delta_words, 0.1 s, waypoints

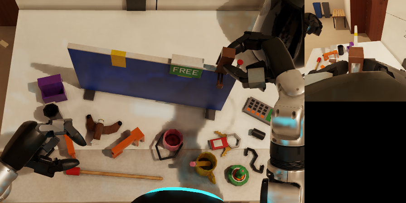R 158 637 364, -96 23 15, 16 0 99, 19, tips -30 71 125, -26 98 122, -56 44 54. L -120 686 197, 88 46 -9, 29 -40 87, 27, tips 7 69 130, 3 101 134, 43 41 59. Camera 871, 2 92 40, 100 -2 0

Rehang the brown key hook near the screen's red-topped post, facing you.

R down 2 tipaway 0 close 18t500500500i500501500 L near 1 tipaway 0 open 7t500501500i500499500
